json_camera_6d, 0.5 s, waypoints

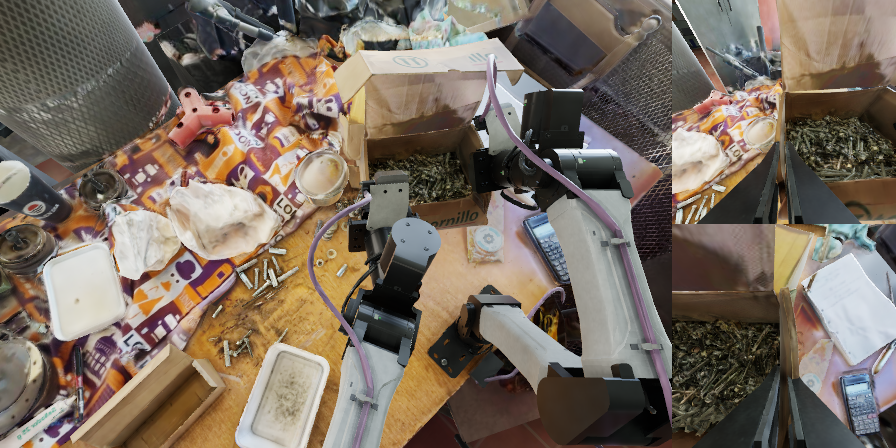R 254 -104 651, -11 -20 97, 98 -19 7, 6. L 60 -47 588, -9 -75 66, 100 -8 5, 6. Camera 794, 0 -35 -94
{"right": {"position": [0.254, -0.104, 0.651], "rotation": [-0.171, -0.962, -0.213, 0.979, -0.190, 0.072], "gripper": 0.006}, "left": {"position": [0.060, -0.047, 0.588], "rotation": [-0.021, -0.658, -0.753, 0.995, -0.084, 0.045], "gripper": 0.006}}

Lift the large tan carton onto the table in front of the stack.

{"right": {"position": [0.272, -0.044, 0.712], "rotation": [-0.301, -0.890, -0.344, 0.932, -0.350, 0.091], "gripper": 0.000}, "left": {"position": [0.093, 0.046, 0.643], "rotation": [-0.075, -0.590, -0.804, 0.961, -0.258, 0.100], "gripper": 0.000}}
